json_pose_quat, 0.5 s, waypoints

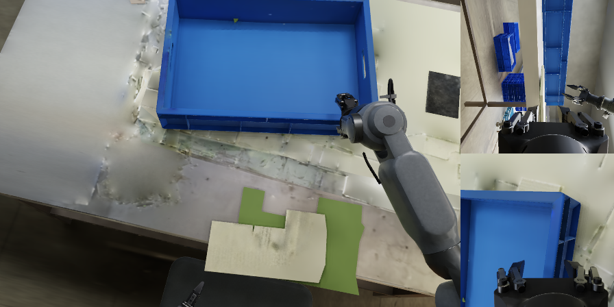R 682 -144 122, 48 13 -87, -82 -30 -50, 67. L 183 107 20, 94 -34 -3, 2 -1 100, 34. Camera 166 27 1137, 32 7 -94, 23 -97 0
{"right": {"position": [0.682, -0.144, 0.122], "rotation": [0.198, -0.788, 0.559, -0.164], "gripper": 0.067}, "left": {"position": [0.183, 0.107, 0.020], "rotation": [0.570, 0.587, 0.410, 0.403], "gripper": 0.034}}

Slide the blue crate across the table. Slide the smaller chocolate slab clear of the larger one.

{"right": {"position": [0.682, -0.143, 0.122], "gripper": 0.068}, "left": {"position": [0.186, 0.106, 0.010], "rotation": [0.575, 0.580, 0.409, 0.408]}}
